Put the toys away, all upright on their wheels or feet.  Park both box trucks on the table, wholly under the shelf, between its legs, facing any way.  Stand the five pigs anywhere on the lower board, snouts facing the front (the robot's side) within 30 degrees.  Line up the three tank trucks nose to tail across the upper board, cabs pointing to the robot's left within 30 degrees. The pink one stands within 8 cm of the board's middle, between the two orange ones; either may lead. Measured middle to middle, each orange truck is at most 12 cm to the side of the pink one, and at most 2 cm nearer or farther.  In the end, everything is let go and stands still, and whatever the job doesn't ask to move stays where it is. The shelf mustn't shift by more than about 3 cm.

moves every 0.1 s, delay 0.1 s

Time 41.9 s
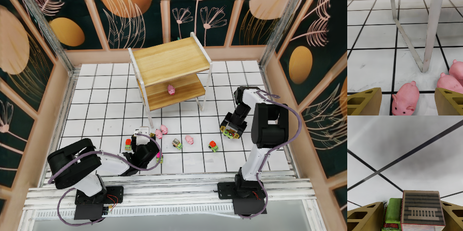C559 R566730358479594473583502444049 L466727360501541591600501499051

R505484505520483488500
R503484510523483488500
R502485513524482488500
R497487516526482489500
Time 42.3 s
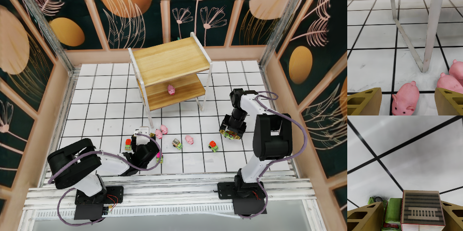C559 R565727355491598484591502458049 L466727360501541591600501499051

R494488520527482490500
R485491527528482491500
R477493534529482492500
R470495539531483493500
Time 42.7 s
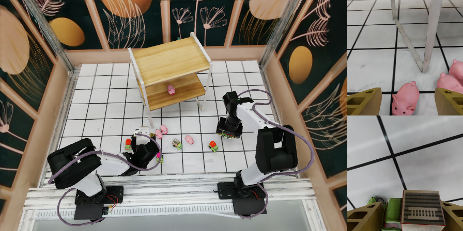C559 R561727356499600501597502476049 L466727360501541591600501499051

R467495542532483495500
R465492545533484497500
R463489549535484499500
R460487551536484501500
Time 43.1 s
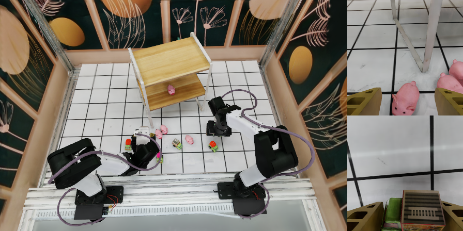C559 R551730360501599517600500493049 L466727360501541591600501499051

R459486551536484502500
R470483544529490502500
R469484544529490503500
R468486543529489504500
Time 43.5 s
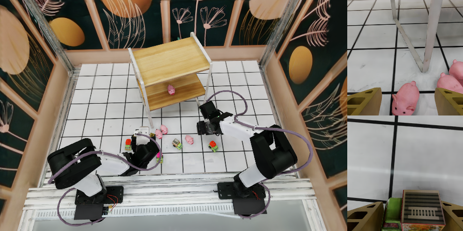C559 R539732369494591540599502511049 L466727360501541591600501499051

R473488535525490503500
R473485534526489504500
R474481536529488506500
R474481536531486508500
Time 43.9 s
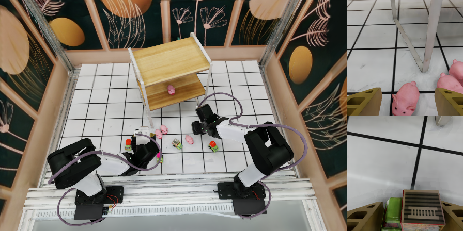C559 R533734373487585551597501523049 L466727360501541591600501499051

R474481534531485509500
R474476533531484511500
R477477530530483512500
R479478525528483512500
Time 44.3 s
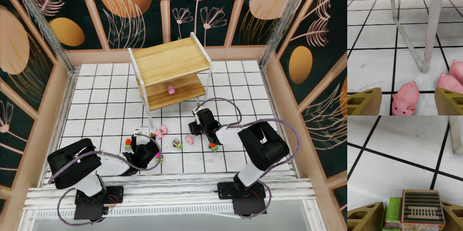C559 R529736378475572565593500536049 L466727360501541591600501499051

R483478523527484513500
R484479520525484512500
R485479517524485512500
R486480515522485512500
